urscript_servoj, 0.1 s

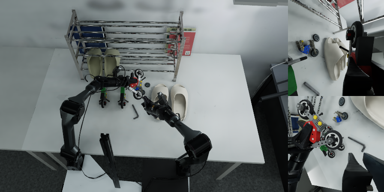R joints 34 78 -46 13 18 72, 289 -74 160, 50 47 -73, -52 -51 -68, 25. L joints -17 113 -81 -86 46 39, 440 -4 181, 33 -86 -38, -19 -46 87, 23. Camera -349 -123 1351, 51 4 -86, 6 -100 -1
servoj([0.5922, 1.3542, -0.8016, 0.2192, 0.3188, 1.2593]) # right
rq_move(190) # right
servoj([-0.2945, 1.9753, -1.4105, -1.5077, 0.8046, 0.6748]) # left
rq_move(197) # left

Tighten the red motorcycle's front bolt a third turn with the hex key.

servoj([0.6508, 1.3372, -0.6720, 0.1298, 0.1327, 1.1538]) # right
rq_move(192) # right
servoj([-0.2908, 1.9845, -1.4255, -1.4989, 0.8178, 0.0962]) # left
rq_move(255) # left
